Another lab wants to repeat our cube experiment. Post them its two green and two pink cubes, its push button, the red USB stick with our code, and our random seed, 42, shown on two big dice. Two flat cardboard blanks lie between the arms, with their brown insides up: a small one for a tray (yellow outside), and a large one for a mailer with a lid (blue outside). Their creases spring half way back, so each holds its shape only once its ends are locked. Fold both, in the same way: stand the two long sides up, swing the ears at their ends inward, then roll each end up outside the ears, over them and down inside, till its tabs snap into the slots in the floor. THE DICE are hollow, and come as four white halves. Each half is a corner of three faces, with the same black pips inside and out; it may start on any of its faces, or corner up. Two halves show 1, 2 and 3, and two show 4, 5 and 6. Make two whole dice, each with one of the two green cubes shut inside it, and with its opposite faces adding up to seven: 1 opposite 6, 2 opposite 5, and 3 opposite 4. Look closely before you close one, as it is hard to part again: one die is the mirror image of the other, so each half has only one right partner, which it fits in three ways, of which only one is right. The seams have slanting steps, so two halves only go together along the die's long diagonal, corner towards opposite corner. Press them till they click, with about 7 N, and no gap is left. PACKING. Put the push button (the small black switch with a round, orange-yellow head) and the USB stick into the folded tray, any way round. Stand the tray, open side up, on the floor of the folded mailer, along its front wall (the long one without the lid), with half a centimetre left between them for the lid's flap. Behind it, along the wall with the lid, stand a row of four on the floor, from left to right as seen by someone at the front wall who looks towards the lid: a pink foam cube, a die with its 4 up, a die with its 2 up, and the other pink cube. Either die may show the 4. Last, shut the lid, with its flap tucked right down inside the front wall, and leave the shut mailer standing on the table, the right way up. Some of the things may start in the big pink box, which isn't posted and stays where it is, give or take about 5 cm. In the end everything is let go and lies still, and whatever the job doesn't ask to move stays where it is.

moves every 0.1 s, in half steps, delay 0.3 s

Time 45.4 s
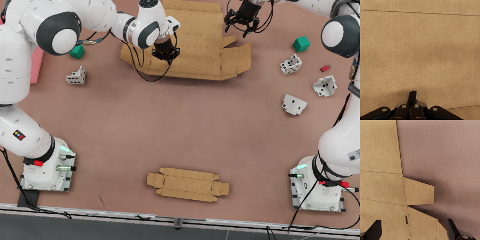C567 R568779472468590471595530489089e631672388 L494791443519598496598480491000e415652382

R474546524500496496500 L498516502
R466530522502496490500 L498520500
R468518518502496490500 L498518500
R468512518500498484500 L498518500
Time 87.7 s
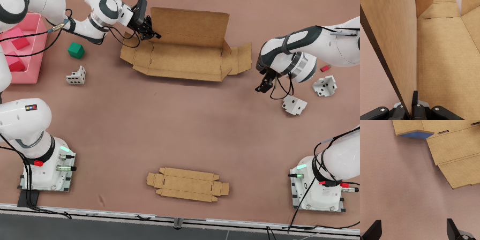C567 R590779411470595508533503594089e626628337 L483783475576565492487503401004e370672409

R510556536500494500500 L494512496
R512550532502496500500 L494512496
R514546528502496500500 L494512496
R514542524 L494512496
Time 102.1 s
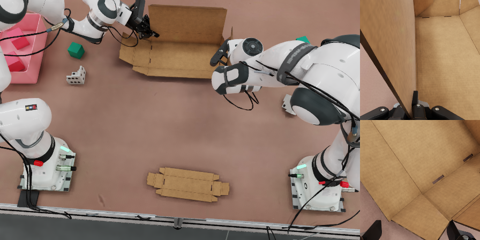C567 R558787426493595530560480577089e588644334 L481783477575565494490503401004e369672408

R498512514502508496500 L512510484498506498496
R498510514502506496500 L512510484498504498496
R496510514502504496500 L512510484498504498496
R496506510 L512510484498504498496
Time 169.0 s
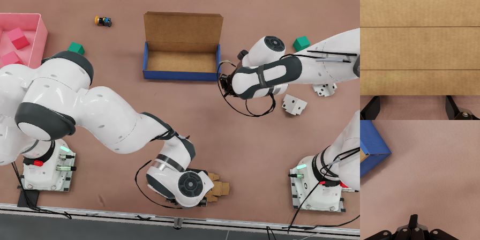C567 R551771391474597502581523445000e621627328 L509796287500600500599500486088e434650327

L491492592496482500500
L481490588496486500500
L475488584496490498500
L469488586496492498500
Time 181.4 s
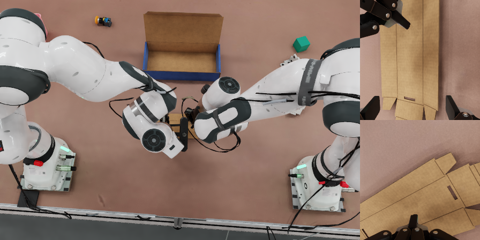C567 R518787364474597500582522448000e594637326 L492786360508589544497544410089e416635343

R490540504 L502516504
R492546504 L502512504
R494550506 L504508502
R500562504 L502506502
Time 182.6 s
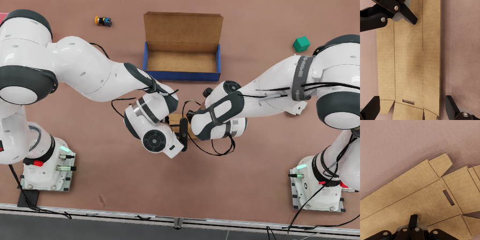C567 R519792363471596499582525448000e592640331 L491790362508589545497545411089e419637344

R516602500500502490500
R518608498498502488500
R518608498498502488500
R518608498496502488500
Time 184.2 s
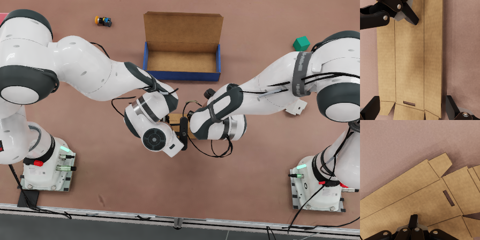C567 R519792363468595502581528449000e593640335 L492790363508589544498545411089e419637344

R518608498496502486500 L500494518
R518608498496502486500 L500492520
R518608496496502486500 L500486522
R518608496496502486500 L500480524
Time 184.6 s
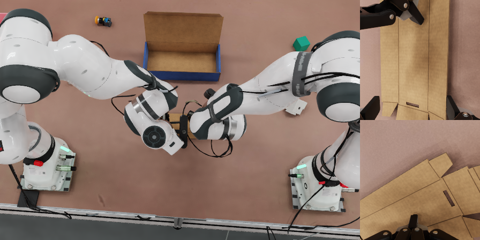C567 R519792363468595502581528449000e593640335 L492790364509589544498544410089e419637344

R518608496496502486500 L500474528
R520608496494502486500 L500470532
R520608494494502486500 L500464532
R520608494494500486500 L498460532
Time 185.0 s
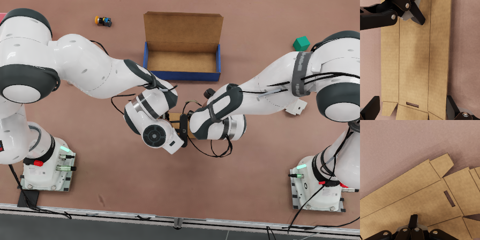C567 R519792363468595503581528449000e593640335 L492790365508589544498544410089e419637345

R522610492494500486500e438566545 L496448528492500502500
R522608492494502486500 L492438520482500502500
R522608492494502486500 L490448522460500502500
R522608492494502484500 L486460522442500500500
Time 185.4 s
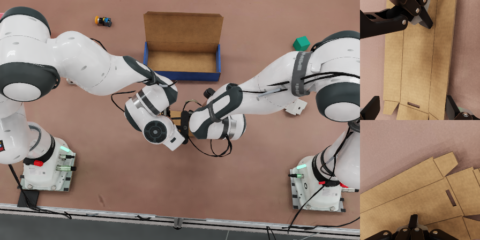C567 R519792364468595503581529449000e593641335 L493789368509590544498544410089e418637346

R522608492494502484500 L478476522438502503500
R522608492494502484500e440566545 L474486518450502500500
R522608492494502484500e440566545 L476494508444502500500
R522608492494502484500 L482500498436502501500
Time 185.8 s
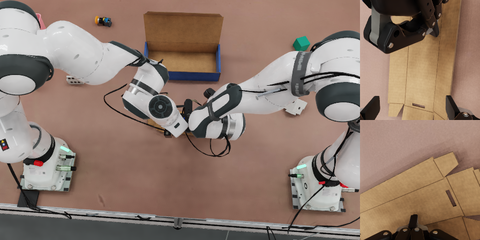C567 R519792364468595503581529449000e593641335 L495784370507597525498525403089e413635349

R524608490494502484500 L486508494426502501500
R524608490494502484500 L494516506420502501500
R524608490494504484500 L506520512416502499500
R526608490494504484500 L518518502434502497500
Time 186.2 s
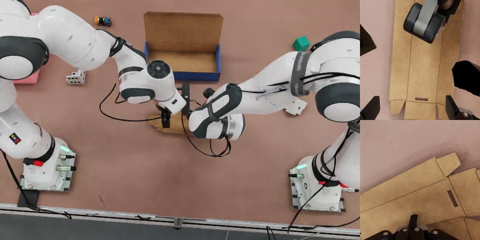C567 R518792364468595503581529450000e593641335 L492784373506600496498496400089e409635358

R526608490494504484500 L528510490456502494500
R526608490494504484500 L530502476474500494500
R526608490494504484500 L526488468484502494500
R526608490494504484500 L518478470490502496500
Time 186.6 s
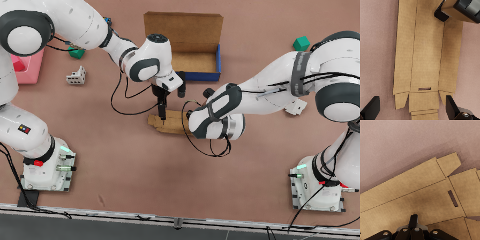C567 R518792364468595503581529450000e593641335 L488787378504593464499464407089e406641373

R526608490494504484500 L510476478492502496500
R526608490494504484500 L504480488494502498500
R526608490494504484500 L496486496
R526608490494504484500 L492490504
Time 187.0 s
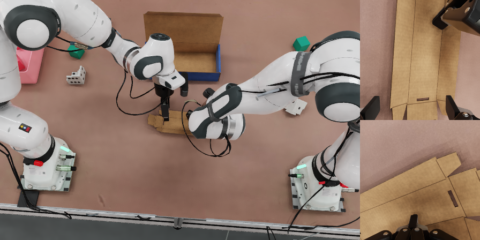C567 R518792364468595503581529450000e593641335 L491789376505591458499458409089e407645379

R526608490494504484500 L492494504
R526608490494504484500 L492496504
R526608490494504484500 L494498500
R526608490494504484500 L496500498
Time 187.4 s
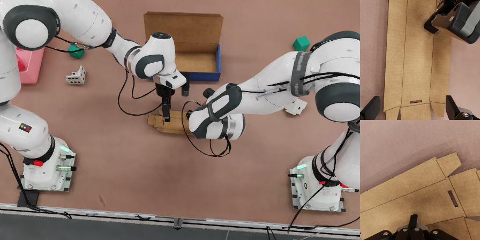C567 R518792364468595503581529450000e593641335 L493787375505589456497456410089e407645379

R526608490494504484500 L496500496
R526608490494504484500 L496502496
R526608490494504484500 L496502496
R526608490494504484500 L496502498
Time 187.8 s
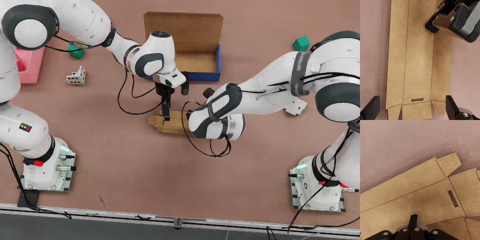C567 R518792364468595503581529450000e593641335 L493786375506589456497456410089e406644379

R526608490494504484500
R526608490494504484500
R526608490494504484500
R526608490494504484500
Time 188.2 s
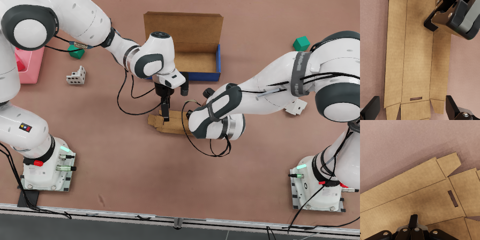C567 R518792364468595503581529450000e593641335 L492787375505589456497456410089e406644378

R526608490494504484500
R526608490494504484500
R526608490494504484500
R526608490494504484500 L504508504500506498500
R526608490494504484500 L504512506500510500500
R526608490494504484500 L506516510500516500500
R526608490494504484500 L506518510500516500500
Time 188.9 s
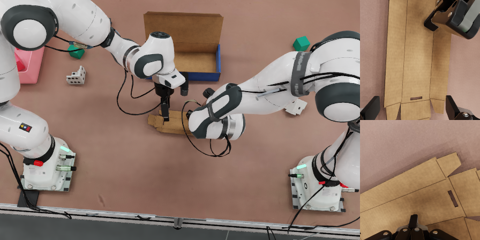C567 R518792364468595503581529450000e593641335 L492786375505590456497456410089e406644378

R526608490494504484500 L506522510500514500500
R526608490494504484500 L508524508500510502500
R526608490494504484500 L508526506500508502500
R526608490494504484500 L508530504498508502500
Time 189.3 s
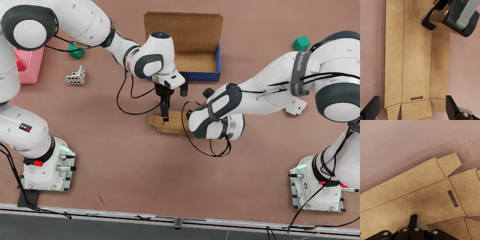C567 R518792364468595503581529450000e593641335 L492787375505590456493457410089e406644378

R526608490494504484500 L508528504498508502500
R526608490494504484500 L510528506498506502500
R526608490494504484500 L510526508498506502500
R526608490494504484500 L510524510500506502500
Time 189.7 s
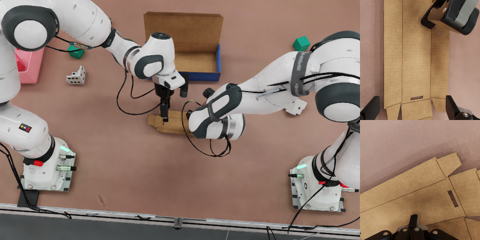C567 R518792364468595503581529450000e593641335 L491787374504590456492457410089e407644378

R526608490494504484500 L512522510500506502500
R526608490494504484500 L512522510500506500500
R526608490494504484500 L512520506
R526608490494504484500 L510516502
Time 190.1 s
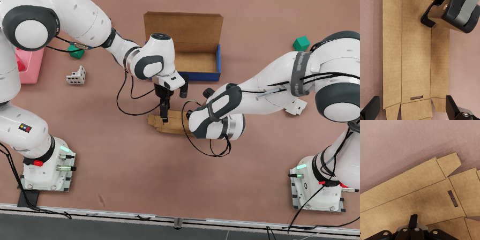C567 R518792364468595503581529450000e593641335 L491788374503590456492457410089e407645379

R526608490494504484500 L506510500
R526608490494504484500
R526608490494504484500
R526608490494504484500 L496492500
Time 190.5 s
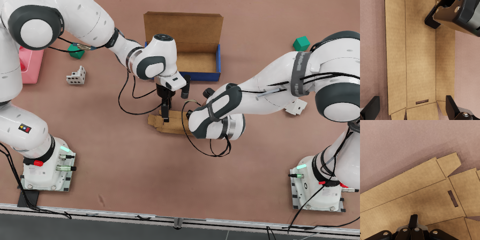C567 R518792364468595503581529450000e593641335 L492790375503590457490457410089e408647380

R526608490494504484500 L494492500
R526608490494504484500 L494492500
R526608490494504484500 L494492500
R526608490494504484500 L494492500
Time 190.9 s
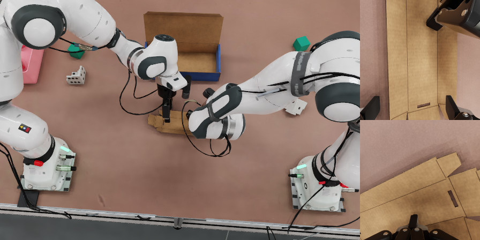C567 R518792364468595503581529450000e593641335 L493791375503589455490456411089e409648382

R526608490494504484500 L494492500
R526608490494504484500 L496494500
R526608490494504484500 L496494500
R526608490494504484500 L496496498
R526608490494504484500 L496498496
R526608490494504484500 L496500496
R526608490494504484500 L496502494
R526608490494504484500 L496502496
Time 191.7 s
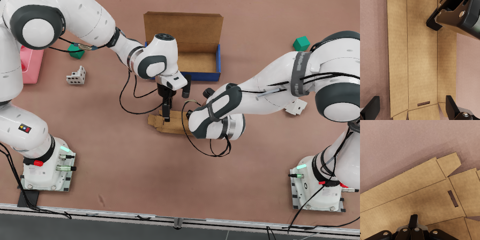C567 R518792364468595503581529450000e593641335 L493790376503590456490456411089e409648381

R526608490494504484500
R526608490494504484500 L500500490
R526608490494504484500 L500500480
R526608490494504484500 L500500476
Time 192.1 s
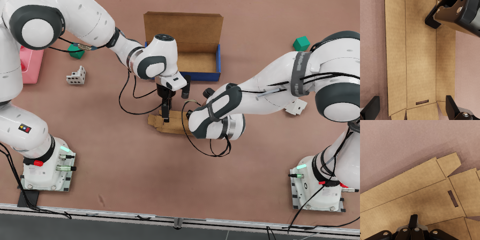C567 R518792364468595503581529450000e593641335 L492790375502590456490456411089e409647381

R526608490494504484500 L500500478
R526608490494504484500 L502500484
R526608490494504484500 L502498486
R526608490494504484500 L502496482
